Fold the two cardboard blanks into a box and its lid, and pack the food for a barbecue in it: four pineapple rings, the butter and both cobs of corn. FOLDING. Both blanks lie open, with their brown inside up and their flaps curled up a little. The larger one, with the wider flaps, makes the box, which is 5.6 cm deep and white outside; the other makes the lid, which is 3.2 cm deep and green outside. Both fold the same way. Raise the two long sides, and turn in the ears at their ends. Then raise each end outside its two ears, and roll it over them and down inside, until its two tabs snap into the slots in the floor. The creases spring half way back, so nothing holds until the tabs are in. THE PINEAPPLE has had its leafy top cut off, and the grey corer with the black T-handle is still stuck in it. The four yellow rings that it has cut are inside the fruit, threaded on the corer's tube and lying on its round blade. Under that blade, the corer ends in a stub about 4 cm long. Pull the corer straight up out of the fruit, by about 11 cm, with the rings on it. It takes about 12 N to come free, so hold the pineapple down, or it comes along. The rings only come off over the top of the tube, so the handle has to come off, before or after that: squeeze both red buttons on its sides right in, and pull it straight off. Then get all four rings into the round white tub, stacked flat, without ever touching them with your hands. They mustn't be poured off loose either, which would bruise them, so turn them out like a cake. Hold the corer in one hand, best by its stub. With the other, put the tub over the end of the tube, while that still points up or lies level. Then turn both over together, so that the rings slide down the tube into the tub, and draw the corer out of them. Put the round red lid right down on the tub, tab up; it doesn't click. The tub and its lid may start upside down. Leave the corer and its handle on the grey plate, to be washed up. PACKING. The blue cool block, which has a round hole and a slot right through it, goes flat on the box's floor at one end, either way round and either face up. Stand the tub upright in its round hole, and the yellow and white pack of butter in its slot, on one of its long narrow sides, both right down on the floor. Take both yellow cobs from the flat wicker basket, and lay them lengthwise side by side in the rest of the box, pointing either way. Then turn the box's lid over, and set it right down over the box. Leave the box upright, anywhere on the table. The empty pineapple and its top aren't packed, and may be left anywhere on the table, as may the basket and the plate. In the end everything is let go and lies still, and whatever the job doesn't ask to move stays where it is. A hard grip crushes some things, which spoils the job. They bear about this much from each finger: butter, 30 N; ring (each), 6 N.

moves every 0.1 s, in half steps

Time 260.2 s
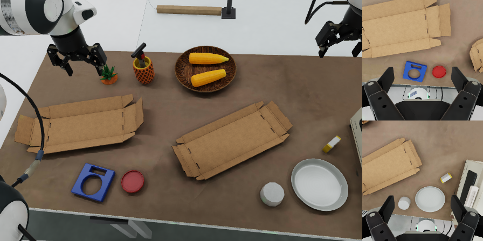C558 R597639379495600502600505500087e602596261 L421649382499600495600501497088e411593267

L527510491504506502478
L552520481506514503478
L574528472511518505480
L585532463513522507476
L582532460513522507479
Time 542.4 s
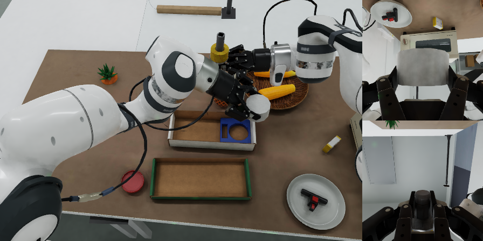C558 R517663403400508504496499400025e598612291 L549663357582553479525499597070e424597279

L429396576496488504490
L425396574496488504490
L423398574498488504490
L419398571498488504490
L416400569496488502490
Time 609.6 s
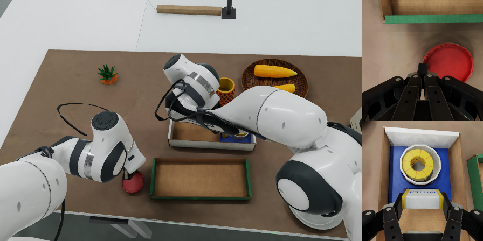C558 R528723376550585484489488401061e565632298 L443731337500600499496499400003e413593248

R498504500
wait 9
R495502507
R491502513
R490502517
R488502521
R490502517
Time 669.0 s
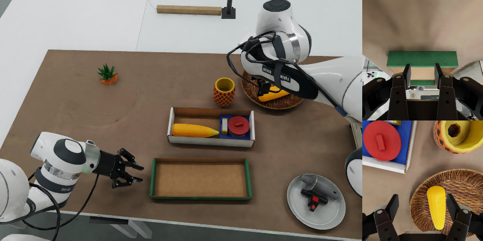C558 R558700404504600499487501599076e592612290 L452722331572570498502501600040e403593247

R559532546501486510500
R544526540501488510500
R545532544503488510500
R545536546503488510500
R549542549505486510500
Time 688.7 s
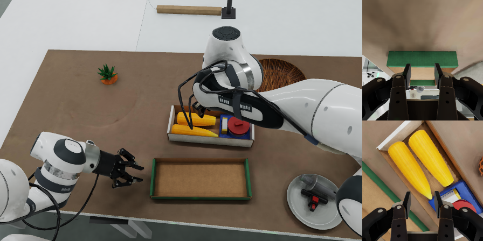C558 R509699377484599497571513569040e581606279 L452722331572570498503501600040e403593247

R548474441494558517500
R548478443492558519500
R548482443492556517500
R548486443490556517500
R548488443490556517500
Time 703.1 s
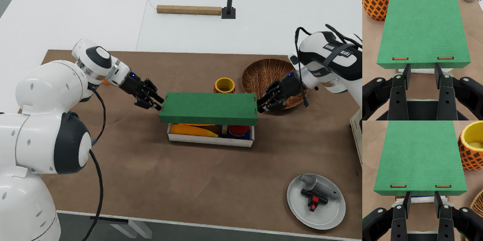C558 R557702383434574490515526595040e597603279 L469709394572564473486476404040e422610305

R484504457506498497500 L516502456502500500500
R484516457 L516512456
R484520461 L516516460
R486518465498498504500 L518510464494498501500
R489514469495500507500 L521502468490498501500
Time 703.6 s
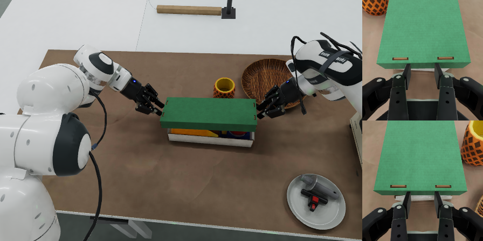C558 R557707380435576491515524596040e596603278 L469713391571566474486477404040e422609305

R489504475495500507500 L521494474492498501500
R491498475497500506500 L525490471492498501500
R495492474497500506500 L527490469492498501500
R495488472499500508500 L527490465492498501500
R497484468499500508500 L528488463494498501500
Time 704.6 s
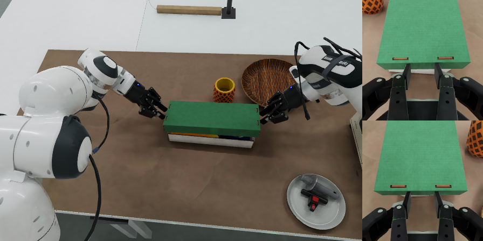C558 R560711377435575489515526595040e597603278 L472715388570566473486476404040e423608303

R489474473 L521480468492498499500
R487474473 L521480468492498499500
R487476473 L521480468492498499500
R487476473 L521480468492498499500
R487476473 L521480468492498499500
R487476473 L521480468492498499500
R489484473501500508500 L521482468494498501500
R489494471503500512500 L521482468496498504500
R489502471503500514500 L523484468499498506500
R489510471505500514500 L521484468499498508500
R487512471505500514500 L521486468501498508500
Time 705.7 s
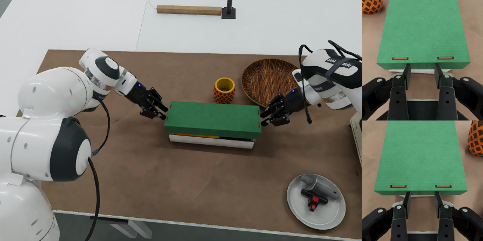C558 R561713376432572492514525596040e598603278 L472715387568568475486478403040e423607301

R485516473507498513500 L517488468501498510500
R483512474515498509500 L515494468509498505500
R481510474523498506500 L513498467516498502500
R479504472528498503500 L511502465522498500500
R479498470530498501500 L511502465526498495500
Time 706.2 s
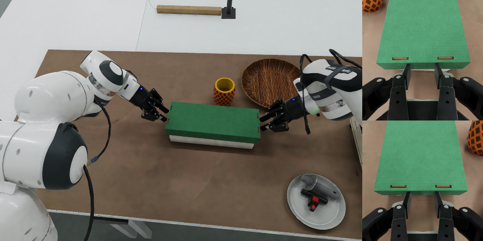C558 R561720375430572500514514598040e598603278 L473717387565574482487488402040e423605297

R479490468532500501500 L512500463527498491500
R479486468532500501500 L512500463529498491500
R479484468526498499500 L513502467521498492500
R479486470518498500500 L513502469513500493500
R479482474512498503500 L513496473507500493500
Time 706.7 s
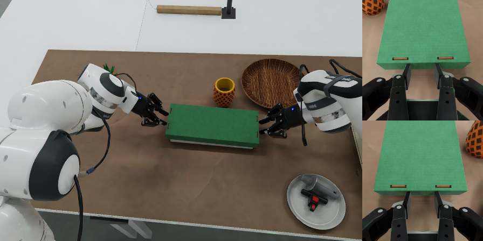C558 R561723374432572511514497599040e597601274 L472721385567574494487504401040e422602293

R480482480502498504500 L512498479497500494500
R480484482494498505500 L512498483491498495500
R480488486490498503500 L513502487487498495500
R478490486490498503500 L513502487485498495500
R480490486490498503500 L513500487485500495500
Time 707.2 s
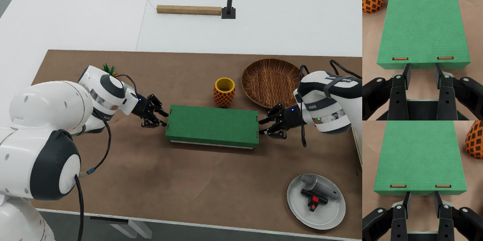C558 R560723374432572512514497599040e597601274 L472722385567574494487503401040e422602293

R480488486490498503500 L513496489487500495500
R480490486490498503500 L513492489489500495500
R480490486490498503500 L513490487489500495500
R480488486490496503500 L513490487489500495500
R480488486492496503500 L515490486489500495500
R480488486492496503500 L515490486489500495500
R480488486492496503500 L515490486489500495500
R490488485492496503500 L505490487489500495500
R500488484492496503500 L495490488489500495500
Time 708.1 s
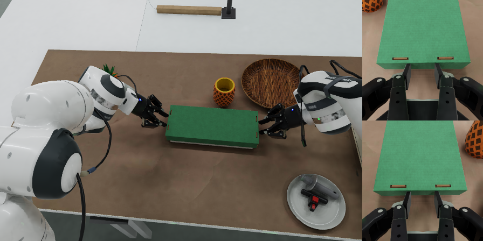C558 R560723374432572512515497599040e597601274 L472723385567574493487503401040e422603294

R510488483492496503500 L485490489489500495500
R520488482492496503500 L475490492489500495500
R528458481492496503500 L467462493492500497500
R538428482492498503500 L457434496492498497500
R547400483494498501500 L449408497494498499500
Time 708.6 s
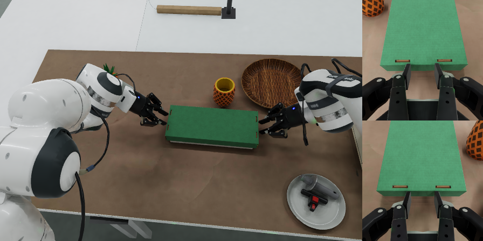C558 R561720374431572510513499599040e598600273 L472719385569572492487502401040e421602293

R555382482 L441392494494498501500
R548404479 L445414490494498503500
R540434476 L452446487492498503500
R531466473494500501500 L460476484492498503500
R527486473492500499500 L466494483492498503500
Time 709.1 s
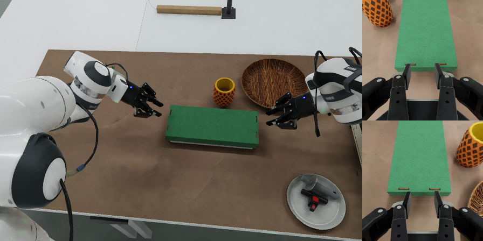C558 R564707374430571510513499599040e601597266 L469707386570571492487503401040e418599288

R524494475494500499500 L466500483492498505500
R516494482 L466500483492498505500
R507494487 L470498485492498503500
R501494492 L479496488
R500496496 L489494491
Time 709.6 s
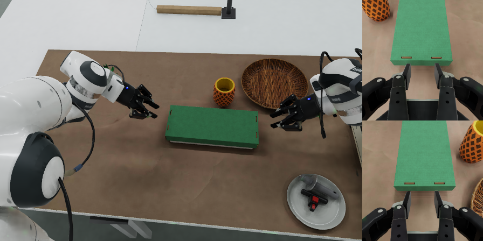C558 R567707371431571508513502599040e602597264 L464707385569572490488498401040e417599288

L497496494
L502496498
hold
R498502504
R498502504 L504502502
R498502504 L504502502
R498502504 L504502502
R498502504 L504502502
R498502504
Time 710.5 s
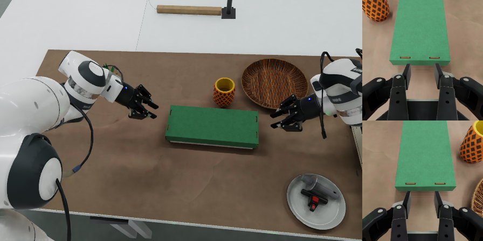C558 R567706371430571508513501599040e602596264 L464706384569572490488498401040e416599287

R498502504
R498502504
R498502504
R498502504
R498502504
R498502504
R500502504
R500502504
R500502504
R500502504
R500500504
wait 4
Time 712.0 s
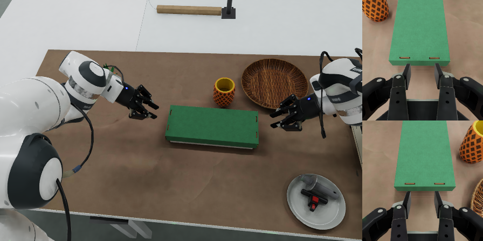C558 R567706371431572508513501599040e602597264 L464707384569572490487498401040e416599287

hold
hold
hold
hold
hold
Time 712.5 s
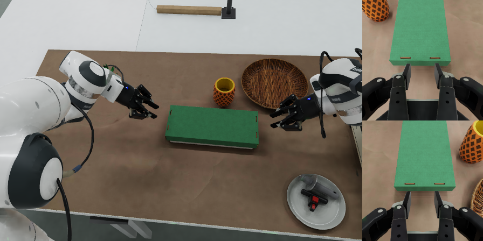C558 R567706371431572508513501599040e602597264 L464707384569572490488498401040e417599287

hold
hold
hold
hold
hold
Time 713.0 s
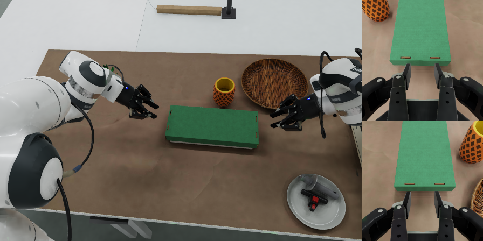C558 R567706371431572508513501599040e602597264 L464707384569572490488498401040e417599287

done
